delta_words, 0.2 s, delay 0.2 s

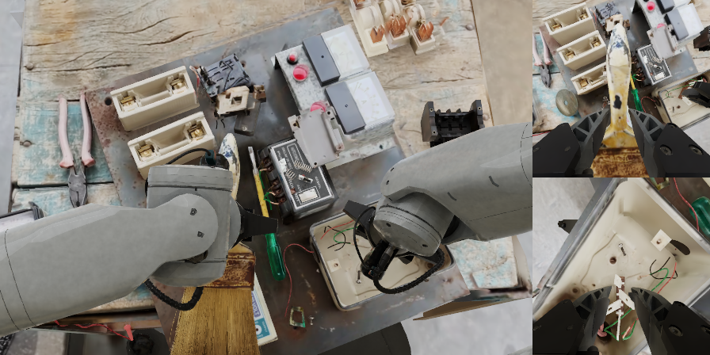R 181 905 169, 0 100 0, -85 0 53, 32. L -57 771 166, 6 98 21, 100 -5 -6, 28. Camera 946, 0 96 29, 100 0 0

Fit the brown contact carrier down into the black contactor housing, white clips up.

R right 2 down 9 near 1 tipaway 0 close 7 L right 0 tipaway 0 close 28
